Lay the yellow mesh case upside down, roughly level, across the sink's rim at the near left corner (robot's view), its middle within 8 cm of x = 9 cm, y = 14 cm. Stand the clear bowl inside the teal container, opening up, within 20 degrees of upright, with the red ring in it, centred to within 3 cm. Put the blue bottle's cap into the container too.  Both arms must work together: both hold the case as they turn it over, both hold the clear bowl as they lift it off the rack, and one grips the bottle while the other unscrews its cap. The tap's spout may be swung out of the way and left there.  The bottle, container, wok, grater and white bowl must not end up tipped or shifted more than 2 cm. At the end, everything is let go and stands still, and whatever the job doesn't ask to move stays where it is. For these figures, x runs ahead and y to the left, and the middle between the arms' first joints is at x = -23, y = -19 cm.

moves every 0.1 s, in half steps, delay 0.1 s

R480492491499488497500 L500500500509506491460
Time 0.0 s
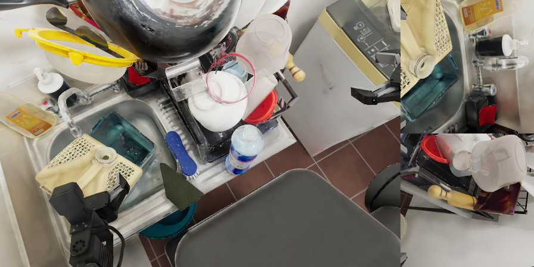C572 R589629333438557553564499577107e627640241 L434661276473557577594499534107e474656167

R459484479500476496500 L502500501517510481460
R430474466499458493500 L494508493526514472460
R412468456496446489500 L496510494534518463477e501466430
R404462455497440488500 L489528471525512487489e496442402
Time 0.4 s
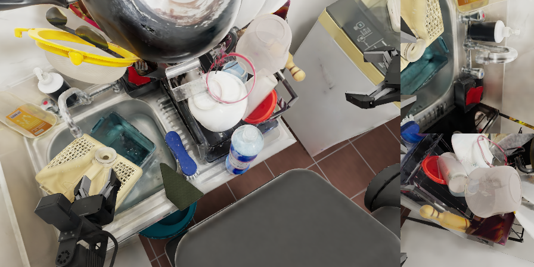C572 R576624326428561533541499591107e632635248 L436659278495541591595473518058e476652158

R402460454499438488500 L488540453515508515500
R400460453500438489500 L511548450497502536500
R402460454500440491500e520428616 L512546453484490550500
R408460456498442490500e510416619 L521532457484488554500e495434434
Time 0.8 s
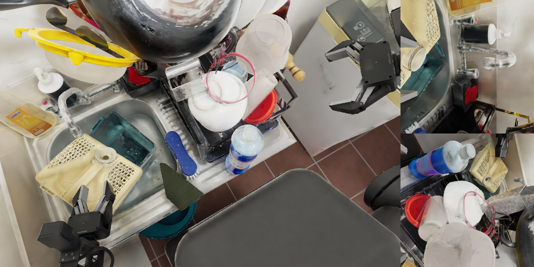C572 R555616315425566498496499600107e637623268 L432665270482536591598500519055e477640142

R414462462499446488500 L521530459484488554500e484438442
R433472472501460492500 L521534457483490554500
R456478485502472495500 L519532458483490554500
R479488493501486498500 L515534461481490553500
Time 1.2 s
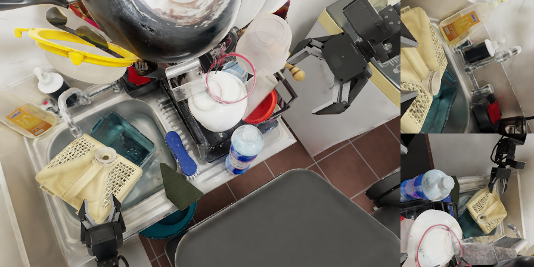C572 R541611309434570475466502594107e637610286 L433670261457532584586544527055e477631134

R495496502 L516532465481490553500
L511530466476490553500
L509528469473492551500
L504524476471492550500
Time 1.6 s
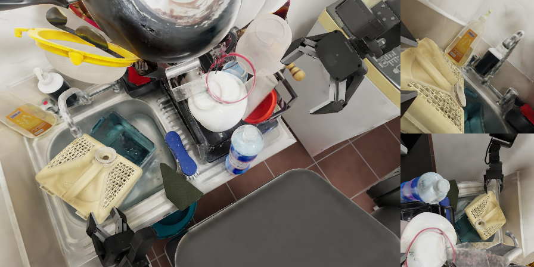C572 R541610308434571474465501594107e637607288 L433675253438524575557579522055e478631133

L503522479469492550500
L501520483468494547500
L499520487464494545500
L498520486464492545500
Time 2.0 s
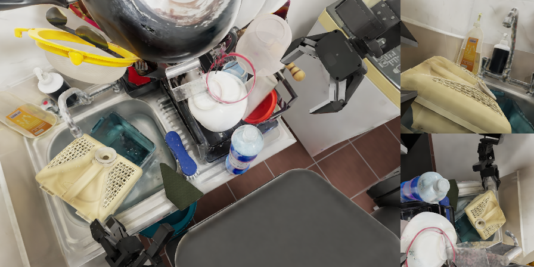C572 R541610309434571474465501594107e637607288 L432678248427516566522598501055e479636137

L497518488465492544500
L500516491475494531500e496528529
L500512496484496521500e491520520
Re505492498 L499504502491500511500
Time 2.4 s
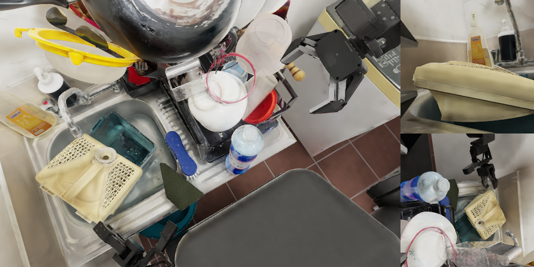C572 R541610309434571474465501594107e637607288 L432681246420509560497598482055e480641142

Re505492498
hold
hold
hold
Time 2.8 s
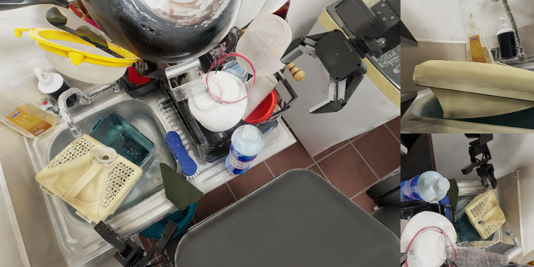C572 R540610309434571475465501594107e637607288 L432681246420509560497598480055e480643144

L490506508502496501500
L477514516501492503500
L469512521503488503500
L465508524503486503500
L468504523503486503500e491532544
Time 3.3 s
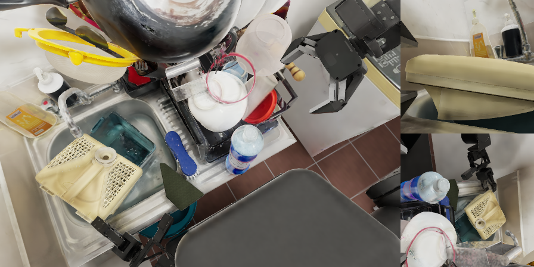C572 R541610309434571474465501594107e638606288 L427684249416507554496598481055e480647150

L470502522503488503500e484528541
L486502518502496501460
L494500508502500501460
L500502500500500500460
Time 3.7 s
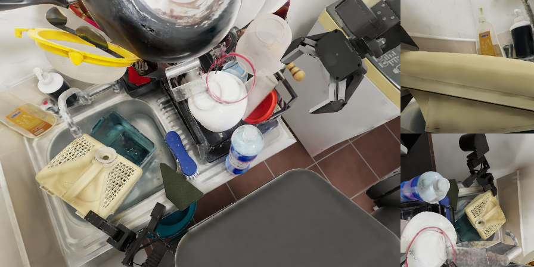C572 R541610309434571474465501594107e638606288 L423684252414505550496598482033e479650155

L500502500500500500467
L500502500500500500467
L500500500500500500467
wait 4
R479506484497500503500 L507480499512504499490
R458510466494500504500 L513460495525508498490
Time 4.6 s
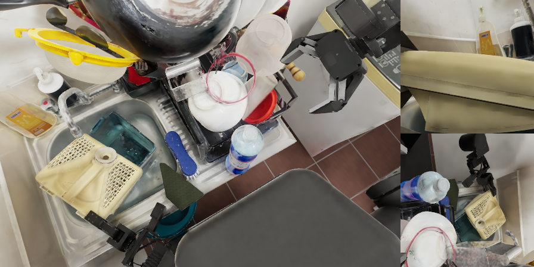C572 R539611308433570474466502594107e637606289 L424684252414505551497599485033e479649153

R432518441492498507500 L524438486533510500490
R414522428491498511500 L531432481536514499490
R406522421488498512500 L563446462523522497490e484440427
R404522420488498512500e479462541 L591458444507528499490e478422418
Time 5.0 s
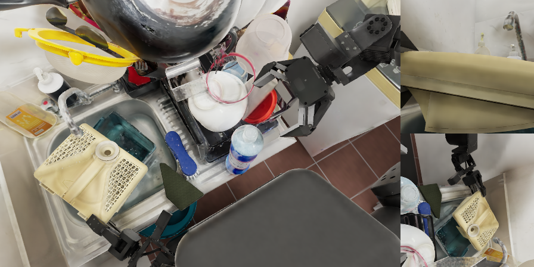C572 R522615295428562470466507594107e632607296 L431672248420493560498600508033e479642144

R404524422491496511500e467468549 L587478453499524497490
R409534424493496506500 L563484462499518497490
R401542438511490500490 L530488483502508501490
R394550452527486494490 L510494493
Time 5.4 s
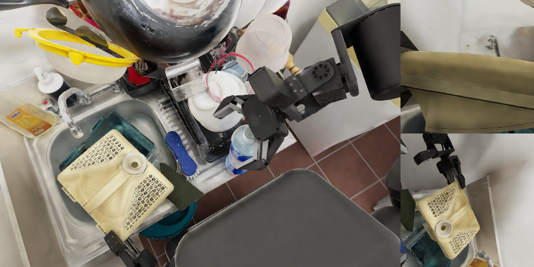C572 R502623282425559469466507594105e616608307 L445669241429495570501600507033e476632134

R398554478543484487493 L500492500
R406560495553482480500 L499492502
R428544499544486485500 L499492502
R452530494529490489500e418452527 L500492500
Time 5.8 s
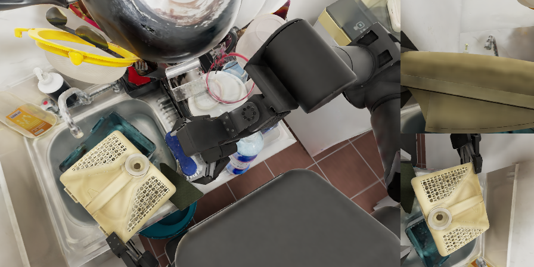C572 R484635281435574484457482589097e586612319 L445669241429495570500600508033e476631134

R477514498514494493500e468458517 L500494500
R495504502505496498500 L500496500
hold
R502502496
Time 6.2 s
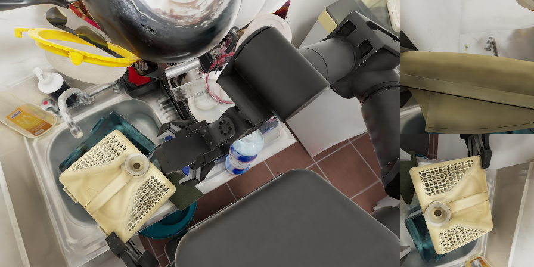C572 R481636281437576487455477586097e578608322 L445669241429494570500600508033e476631134

R502502496
R502502496
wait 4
L499500502e498498499
L497502503502504496490e500494496
L495502506503506493490e503488493
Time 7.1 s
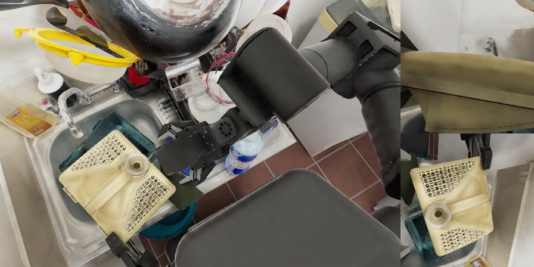C572 R481637281437576487455477586097e578608322 L445668242429494571501600509033e477631133

L490502507504508491490e507486490
L488502508507510490490e508482486
L485498504509510491490e509478484
L485492504509512491490e512474483
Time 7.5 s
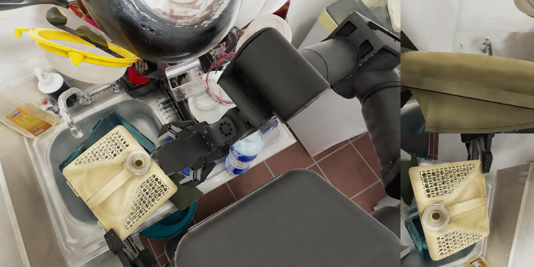C572 R481637281437576487455477586097e578608322 L443668244434495575509599514033e478627131

L486486502511514490490e513470482
L486480498511516490490e511466481
L487472494511516490490e509464480
L491468491510518492490e511464481
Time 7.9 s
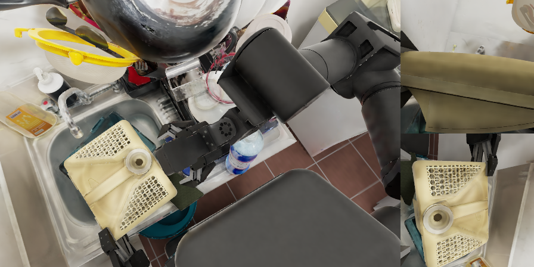C572 R481637281437576487455477586097e578608322 L442664245444493582519596522033e480621127

L496464489511518494490e510464483
L497462488511518494490e509464484
L499460487510516493490e507466485
L499462487506514496490e506468487
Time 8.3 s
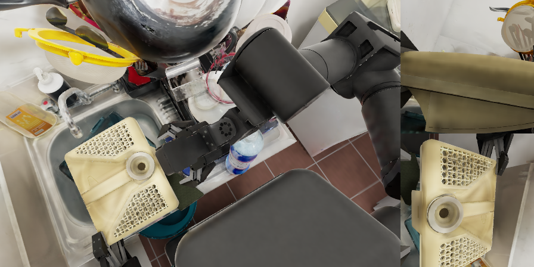C572 R481637281437576487455477586097e578608322 L442655243455487588527592527033e482615124

L503468488505514498490e504474491
L504476491505510498490e503482493
L501488494503506497490e502490496
L499496497e501496498
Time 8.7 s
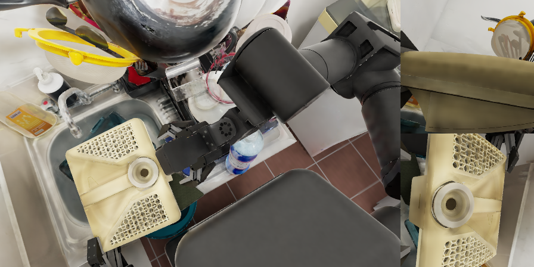C572 R481637281437576487455477586097e578608322 L443650241462485591530591528033e482611123

hold
hold
hold
hold
hold
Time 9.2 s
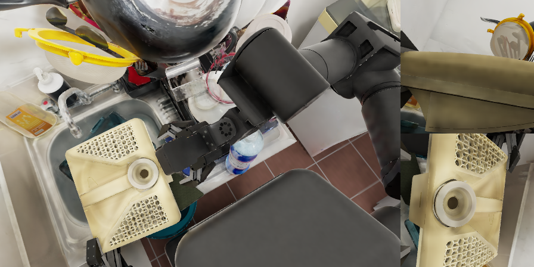C572 R481637281437576487455477586097e578608322 L443650241462484591531591528033e482610123

hold
hold
R498522504495510496500
R498544505489518491500
R487554501489512491500e498506499
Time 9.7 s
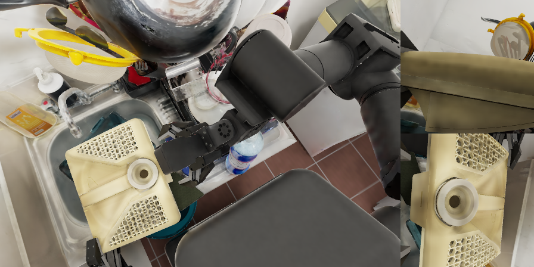C572 R481641281438578488460481590097e578609321 L443650241462485591531591528033e482610123

R475550497495504496500e495498502
R478544501
R477536496
R485520495498500499495
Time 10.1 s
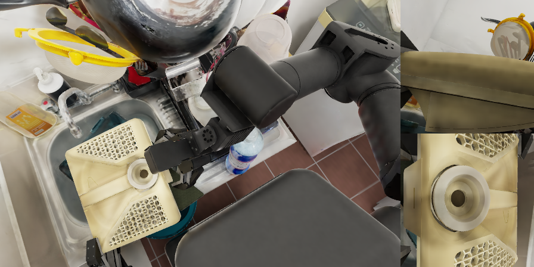C572 R475649281439579488461483591097e576611321 L443650241462485591531591528033e482610123

R496508498498500499495e500490504
R499500502500502500494e505486504
R501500507501502498494
R499500506500502500494
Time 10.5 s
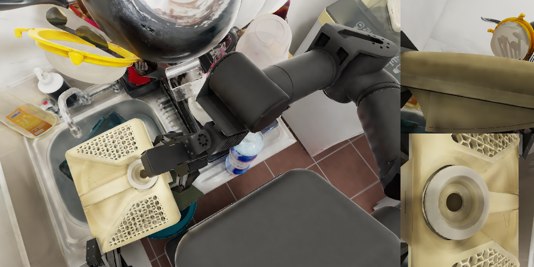C572 R475650280440579487461485591090e575611321 L443650241462485591531591528033e482610123

R500500504500500500494
R501500503500500500494
R501498503500500500494
R499498502502500501494
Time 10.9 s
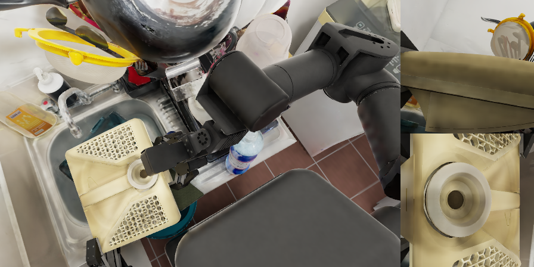C572 R475650280440579487461485591082e575611321 L443650241462485591531591528033e482610123

R498500504502502501494
R498500504500502500494
R499500502500500500494
R499500502500500500494
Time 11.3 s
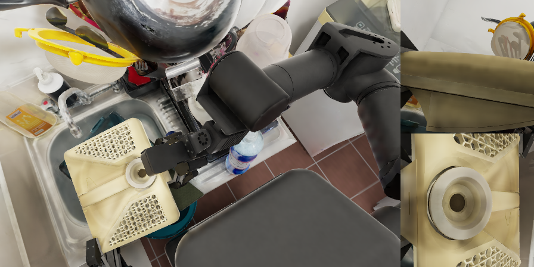C572 R475650280440579487461485591077e575610321 L442650241462485591531591528033e482610123

R500500500500500500495
R500500500500500500495
R500500500500500500507
hold
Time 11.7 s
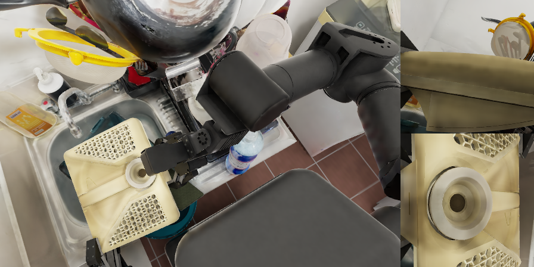C572 R475650280440579487461485591077e575610321 L442650241462485591531591528033e482610123

hold
hold
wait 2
R505488498496500500500 L506504501498498486490
R512474497489500500500 L513510501498498471490
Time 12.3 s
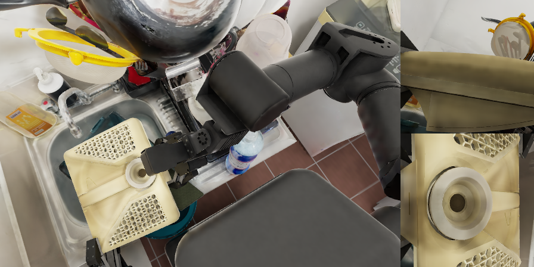C572 R475650280440579487461486591077e576610321 L443651241461487591534590527033e483609122

R514456493482500501500 L522514501497496453490
R515446491478502501500e529470509 L528518502495496443490
R510444493477506503500e525468507 L535518500492496439490
R505446494479506504500 L535518500492498439490e498462490
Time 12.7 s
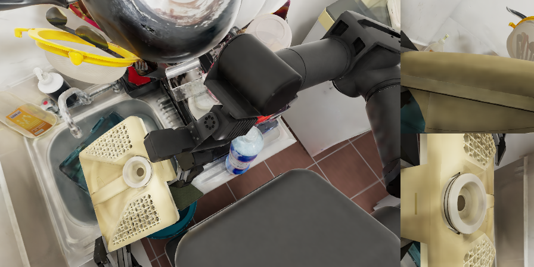C572 R478640278439576476463500593077e580606322 L448654242458506590565571526033e485605121

R498448495481508503500 L537518501493498438490e493468492
R493448497483510503500 L540520505493500438490
R484450497486512507500 L542520510496500441490
R478454499488512508500 L541520512499500443490
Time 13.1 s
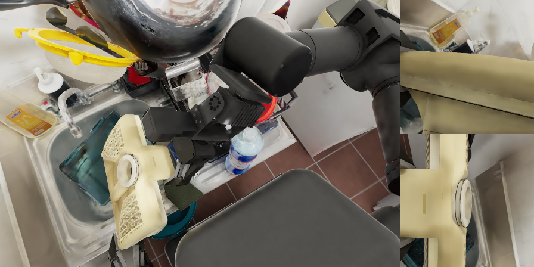C572 R477630278435571472470510595077e582603323 L456658243465528589590536524034e484600120

R472460498490510508500 L544518515502502442490
R469462497493510510500 L543516517505502441490
R463468494497510512500 L543514521508502442490
R459472493500508511500 L544514524509502445490
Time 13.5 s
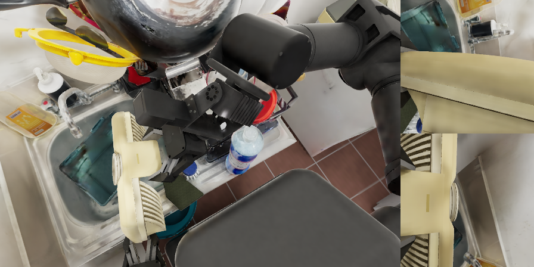C572 R470623279428564475478513597077e580602323 L465661247480537591597493524034e484602120

R455480488501506512500 L544512524509504445490
R451484482503506512500 L542510523509506445490
R451494478503504508500 L539506520513506447490
R451500472505502502500e436514491 L537502519517504446490
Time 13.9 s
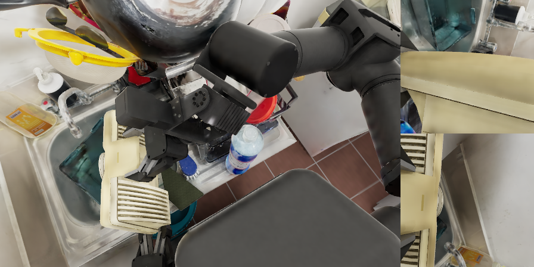C572 R460619279421559483484507599077e572603323 L474662251498534594586452519033e484607122

R449508468510502498500e425508491 L534498517519504447490
R447510463510500498500 L530494516521502448490e487532509
R450518460512498497500 L527490514523502449490e487530509
R451524458513496495500 L525486513526504448490
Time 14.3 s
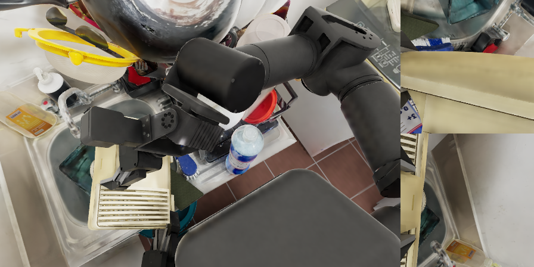C572 R449621276421561493489497599077e559604321 L481661254510517598560420508033e483612124

R452532461513494495500 L521482512525504450490
R455536462513494495500 L519478511525504450490
R471534467511494496500 L515480507519504463490
R482528472506494496500 L508486506514502473490
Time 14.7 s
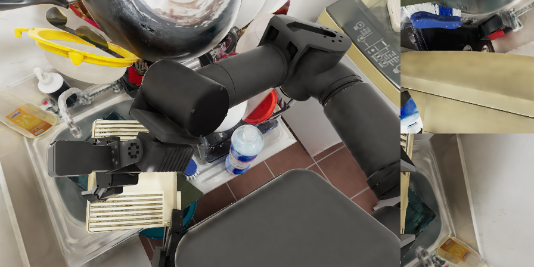C572 R439627272422563499488487598077e548603318 L485657256514497599529404493033e481617125

R493518477502494496500 L505490504508502486490
R500508480 L501496503
R504504482 L499496502
R505504480 L499496502
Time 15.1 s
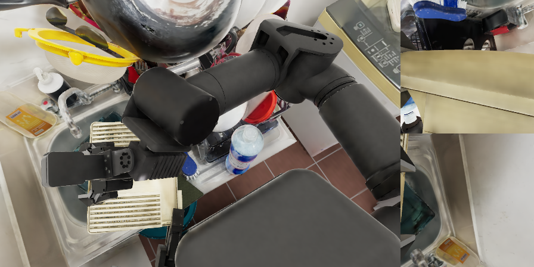C572 R438628272423563500488485598077e546603317 L485657256514494599523403491033e481619126

R505506480 L500496500
R505506480
R505504485
R505504485
R505506485
R505506485
R505504485
R505504485
R505506485
R505506485
R505504485
R505504485
R505506485496496498530
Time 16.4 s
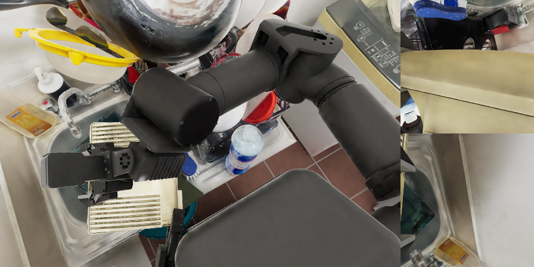C572 R438628272423563499487485598077e545603316 L486657256515494599523403490033e481619126

R505506485496496498530
R502502490498498499522
R500498500500500500506
hold
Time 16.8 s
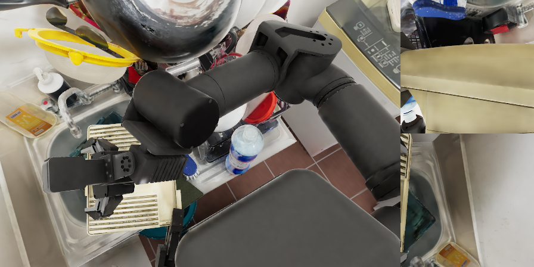C572 R439629269423564497485487598107e546603317 L485656256515493599523403490032e481619126

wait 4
R519482502
R539466502
R566452514497500512500 L486516483502486495490
R586448523490498522500 L470532465507474490490
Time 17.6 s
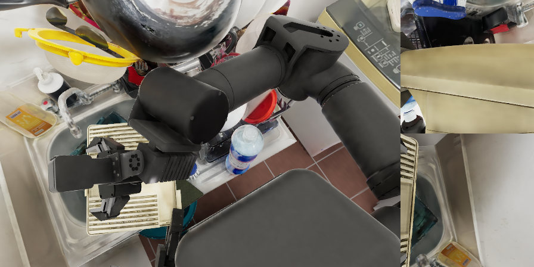C572 R446623269421562496485487598107e555604318 L484656255511490599523403488032e483618126

R603456533480494535500 L450560445501466483490
R611460541476492544500 L432576437499464478490
R620470545474494543500 L420586438495472476490e487506501
R621474543475496541500 L417586445493482477490e459512499
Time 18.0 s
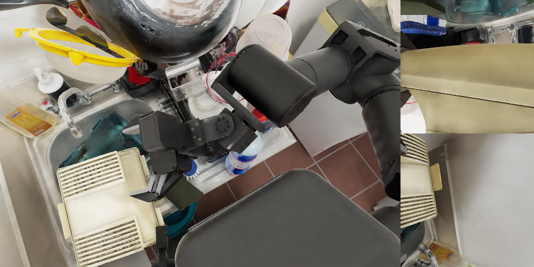C572 R467611276407533482480498598107e591611316 L470670243485490598509401491032e488618127

R624492542482498531500e717492398 L428580455495490482490
R625508543488500523500e691436393 L437578461496490485490
R623524540497506512500 L461564478497496492490
R622544537504510500500 L484550493
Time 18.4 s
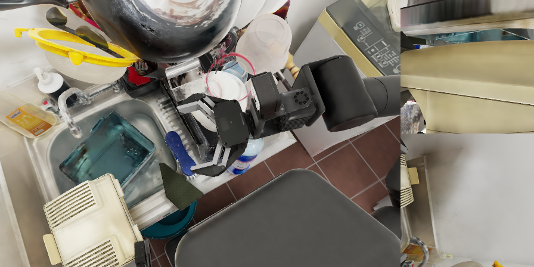C572 R492607286402509480480500598107e628599299 L458685235478495597498400494032e483622128

R620558530512512488500 L494540499
R618574529517516477500 L497536501
R617574533519520473500 L500524500
R616570535520522476500 L505516498
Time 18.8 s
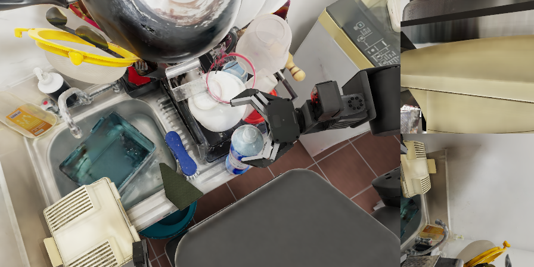C572 R515617291402519491489488599107e637563287 L456691235478493597500400493032e482626130

R616566535521524479500e482418461 L505508498
R616566535519526482500e488446468 L505506498
R612574524511534490500 L503506497
R610578519505544498500 L503508497e490498498
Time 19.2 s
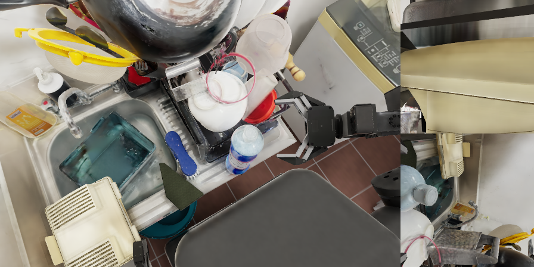C572 R538630298405529514506473596107e637553281 L456691235478493597499400493032e481627131

R588578495496548514500 L503506497
R567580478489550524500 L505506498
R506564443481538537500 L503504499
R455548419478526549500
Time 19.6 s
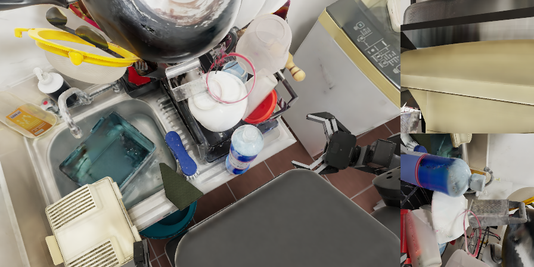C572 R551644294412515544542481589107e641572282 L457692235478494597499400494032e481627131

R447528428481516542500
R460520447486508527500
R483510475494504513500
R494506489
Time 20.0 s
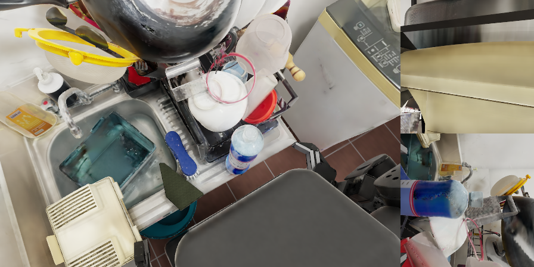C572 R542648284414499551551500586107e641596286 L457692235478494597498400494032e481627131

R501504498
R501502498
R501502498
R502502496
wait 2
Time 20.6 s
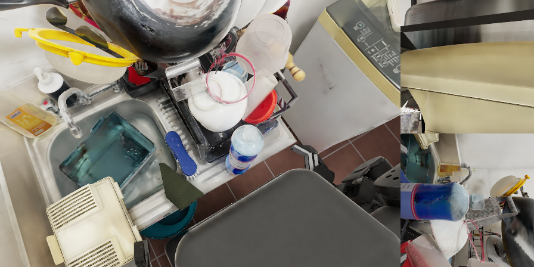C572 R543648284414500551551500586107e641598286 L457692235478494597498400494032e480627131

hold
hold
R482500510 L500500500500500500540
R464500521 L500500500500500500540
R450494528 L500498500500500500540
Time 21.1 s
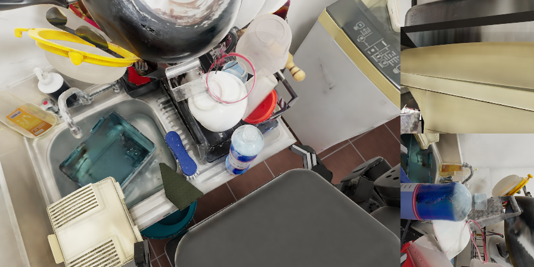C572 R540649285414501551551500586107e640600287 L457692235478495597498400494057e480627130

R447494531 L497496501500500500531
R444492532 L504498476500500500517
R444492532 L510500448500500500508
R450490528 L523502429498500499474
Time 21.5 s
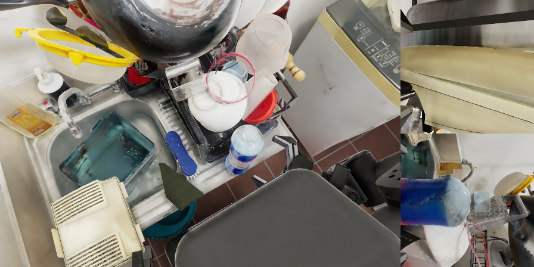C572 R529650291414501552552500586107e638604289 L458692231478494597498400493087e481624129

R456490524 L533496423498502499473
R474492515501498503460 L553464480500506500481
R489492506501498503460 L569438537500508500500
R497496503502500501460 L571416571508512506500
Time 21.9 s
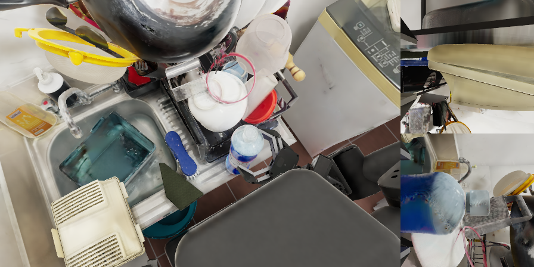C572 R524649294414500551551501586078e636607290 L468685227483494598498400494060e483618126

R498496504502500501472 L568418574514514513500
R498498504500500500482 L557420583523518521500
R498498504500500500483 L549420590529522528500
R499496502502500501483 L543420594531522534500
